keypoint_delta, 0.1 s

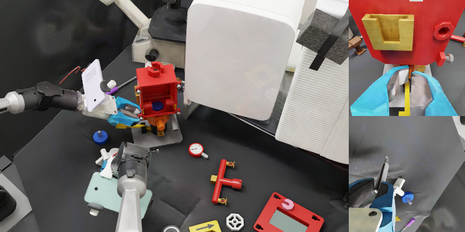R -175 1000 601, -35 87 35, -90 -41 11, 13. L -112 1019 827, 84 50 19, 22 0 -98, 9. Camera 1119, 0 78 63, 100 0 0

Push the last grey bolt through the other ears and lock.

R508506505475488507504495512 L500500500498500509502500491
